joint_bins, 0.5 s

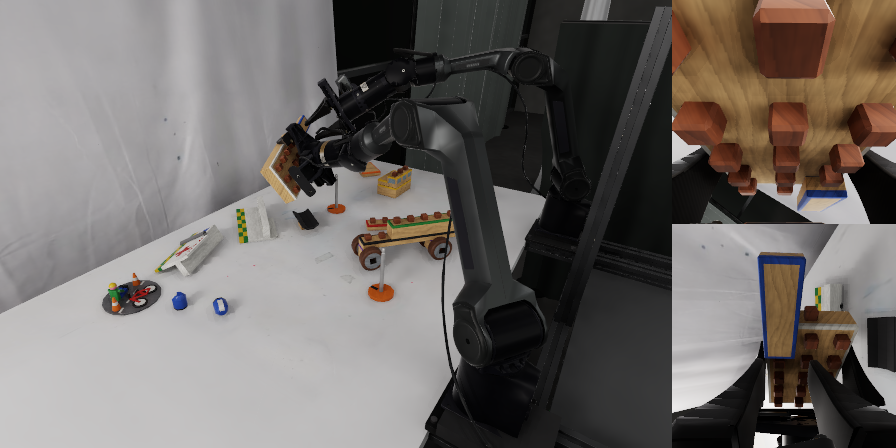R joints 24 115 -97 24 23 56, 524 -38 249, 71 47 -52, -38 -37 -85, 35. L joints -32 126 -89 -54 -21 -74, 553 6 184, 92 -26 -30, 38 38 84, 95. Camera -47 715 497, 50 -73 -47, -83 -56 0

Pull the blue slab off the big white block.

130 138 114 114 131 142 87 128 128 128 128 128 128 140
